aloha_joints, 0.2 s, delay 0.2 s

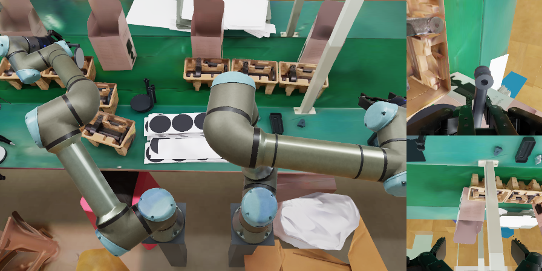R joints -9 -109 107 -73 -33 -108, 305 -535 430, 85 2 -53, -2 100 0, 87. L joints 127 -34 46 -129 -139 127, 759 664 220, 69 -42 -59, 65 1 76, 18. Camera -337 -1 1218, 52 2 -85, 2 -100 -1
[2.222, -0.589, 0.796, -2.248, -2.425, 2.213, 0.20, -0.157, -1.896, 1.862, -1.277, -0.580, -1.877, 0.99]

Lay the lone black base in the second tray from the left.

[2.205, -0.479, 0.745, -2.293, -2.411, 2.196, 0.00, -0.157, -1.896, 1.862, -1.277, -0.580, -1.877, 1.00]
